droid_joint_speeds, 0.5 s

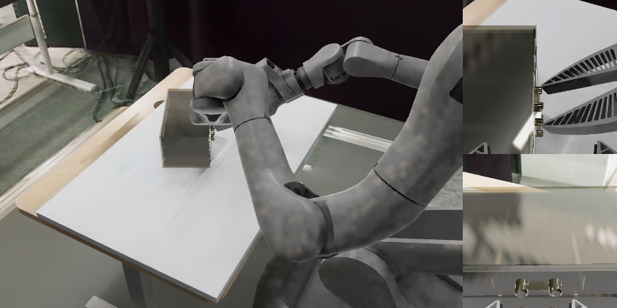R joints -64 -21 -3 -115 8 -39 22, 563 -137 76, 74 42 -53, 49 -87 0, 46. L joints 29 26 32 -118 -5 69 -41, 530 -45 150, 36 -61 -71, -86 -51 0, 73. Camera 56 753 811, 36 -68 -64, -88 -48 1

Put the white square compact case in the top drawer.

[0.05, 0.01, -0.01, -0.01, 0.00, -0.06, -0.01, 0.60, -0.47, 0.36, 0.36, -0.18, -1.27, 0.32, 0.88, 0.40]
